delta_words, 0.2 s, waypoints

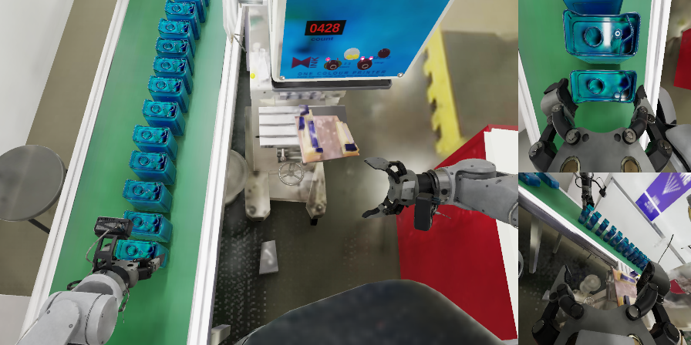R 227 727 246, -100 3 -5, -6 -62 78, 120. L -280 820 118, 4 85 53, 100 0 -8, 103. Camera 920, 0 93 37, 100 0 0

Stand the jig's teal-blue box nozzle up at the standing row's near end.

R right 0 tipaway 0 open 1 L down 2 near 2 tipaway 0 close 29
